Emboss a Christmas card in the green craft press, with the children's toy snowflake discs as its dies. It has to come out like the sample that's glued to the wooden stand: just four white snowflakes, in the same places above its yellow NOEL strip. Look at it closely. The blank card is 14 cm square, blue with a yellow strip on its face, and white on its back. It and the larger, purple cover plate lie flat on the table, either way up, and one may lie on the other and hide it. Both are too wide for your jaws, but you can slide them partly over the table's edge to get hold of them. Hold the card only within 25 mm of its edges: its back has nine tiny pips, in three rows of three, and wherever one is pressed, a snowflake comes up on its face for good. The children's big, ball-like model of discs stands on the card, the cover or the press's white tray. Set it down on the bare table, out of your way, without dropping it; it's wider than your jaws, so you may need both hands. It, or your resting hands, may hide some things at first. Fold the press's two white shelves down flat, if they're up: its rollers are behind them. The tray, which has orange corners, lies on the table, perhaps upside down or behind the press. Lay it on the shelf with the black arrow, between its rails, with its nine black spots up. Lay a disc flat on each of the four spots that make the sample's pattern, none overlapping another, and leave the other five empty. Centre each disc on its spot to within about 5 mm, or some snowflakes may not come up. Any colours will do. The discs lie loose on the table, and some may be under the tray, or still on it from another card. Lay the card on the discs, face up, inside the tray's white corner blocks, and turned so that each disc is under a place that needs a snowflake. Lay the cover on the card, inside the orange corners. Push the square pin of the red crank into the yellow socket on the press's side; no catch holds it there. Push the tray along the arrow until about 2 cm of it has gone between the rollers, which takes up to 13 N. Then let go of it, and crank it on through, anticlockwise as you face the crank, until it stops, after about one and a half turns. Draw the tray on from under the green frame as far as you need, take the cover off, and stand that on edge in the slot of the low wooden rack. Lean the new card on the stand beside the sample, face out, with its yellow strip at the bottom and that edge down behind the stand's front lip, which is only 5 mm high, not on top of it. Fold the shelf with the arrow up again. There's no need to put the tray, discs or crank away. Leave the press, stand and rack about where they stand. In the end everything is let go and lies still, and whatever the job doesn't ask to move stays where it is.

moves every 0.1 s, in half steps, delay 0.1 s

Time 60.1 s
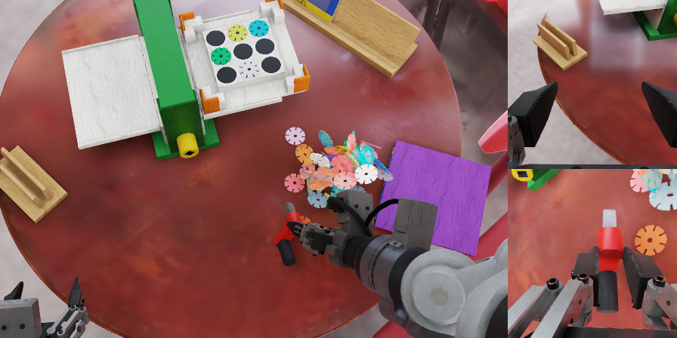C566 R510725330449568552581558503022e627631302 L427705304494553584600500507074e394647162

R435514535523506524490
R414512539522506521490e462646395
R396508537514504518490e441646410
R395508538510504513490
R399502538509502510490
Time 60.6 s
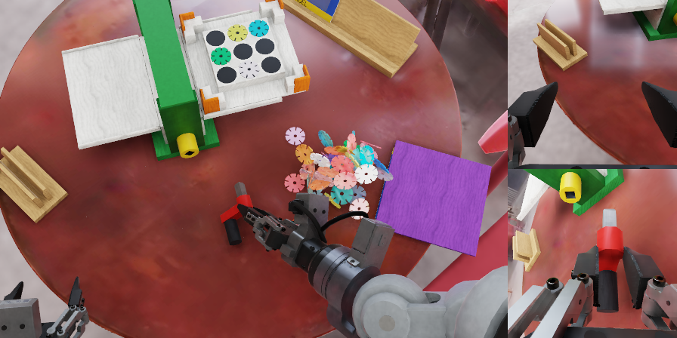C566 R486725340439544566567573513022e619664277 L427705304494553584600500507074e394647162

R406504532508502507490
R440504539505502504490e444558495
R468506543e465532501
R491504533
R498500512
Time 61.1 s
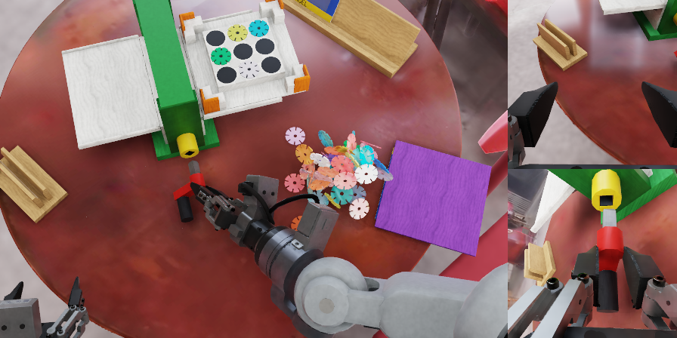C566 R473726349438540568565575515022e607679276 L427705304494553584600500507074e394647162

hold
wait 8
R496500505501498498490
R494498510501498496490
R497496514
R499498514
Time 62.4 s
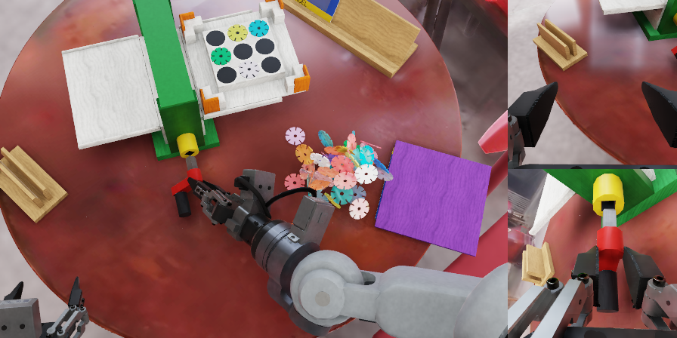C566 R472726350438540567565574516022e606680277 L427705304494553584600500507074e394647162

R499500514
R501498515
R498498521
R495498530
R497496540
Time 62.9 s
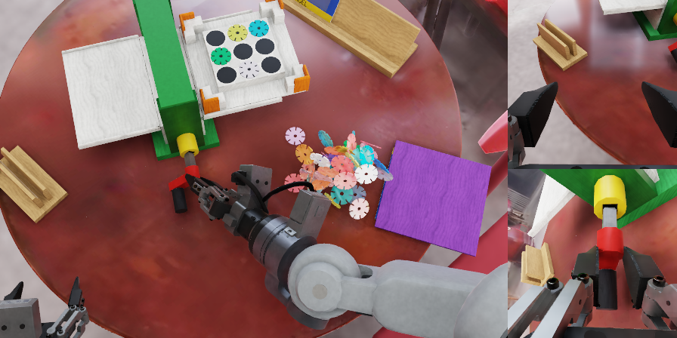C566 R470726352438541567566574516022e605681279 L427705304494553584600500507074e394647162

R496496537
R500500500500500500490
R500500500
R501498496
R501498496
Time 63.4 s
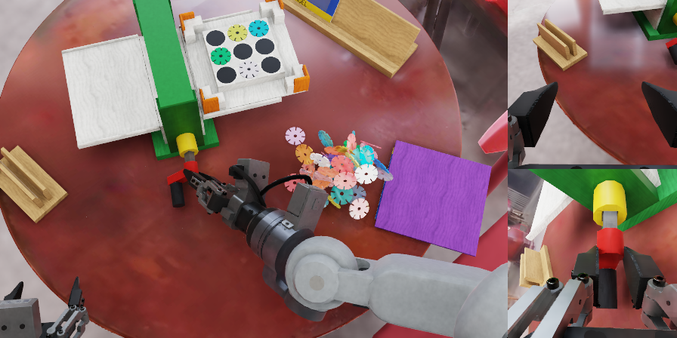C566 R470726353438541566566574516022e604681280 L427705304494553584600500507074e394647162

R501498496
hold
hold
R503498499496496500490
R503498499494492500490
R504496501494492498490
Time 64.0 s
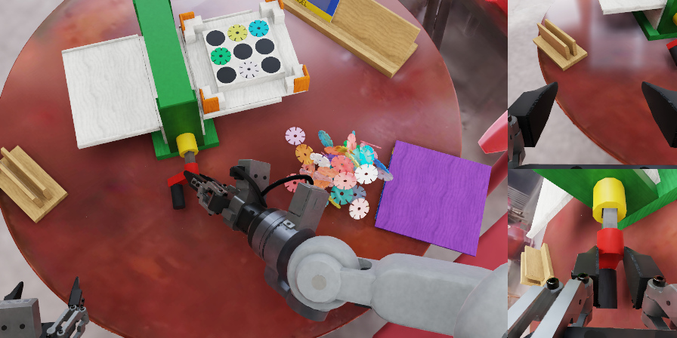C566 R470726353436543564565574515022e605680280 L427705304494553584600500507074e394647162

R504496500492492499490
R504496500492490499490
R504496500493490497490
R502496501496496499490
hold
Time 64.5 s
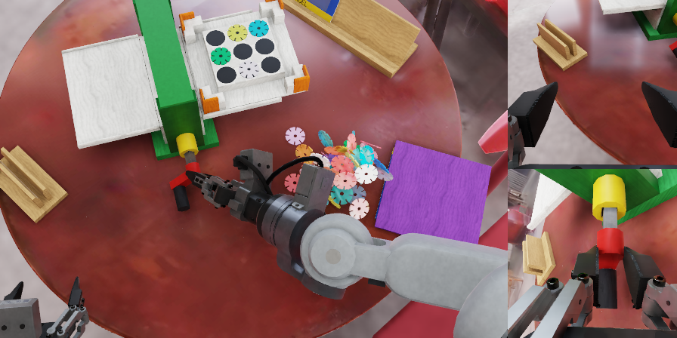C566 R471726352433548556565574516022e608676285 L427705304494553584600500507074e394647162

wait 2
R499500504
R499500504
R497500507
R498500510
R498500510
R498500510
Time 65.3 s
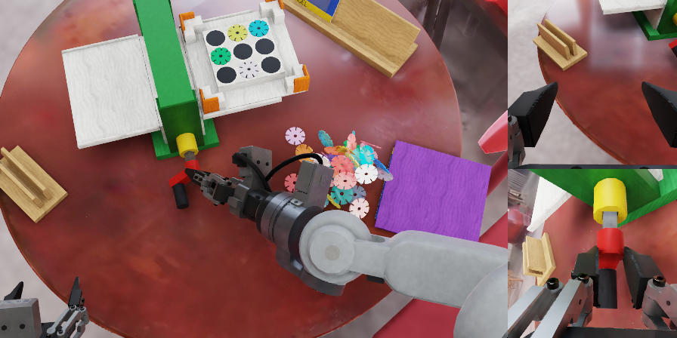C566 R470726353433548556565574515022e608676285 L427705304494553584600500507074e394647162

R498500512
R498500512
R497500514
R497500514
R499500514
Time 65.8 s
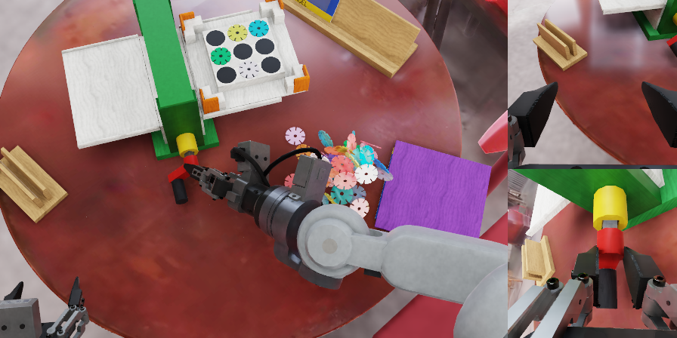C566 R470726356433548556565574515022e607677286 L427705304494553584600500507074e394647162

R497500514
R498500510
R500500506
hold
hold
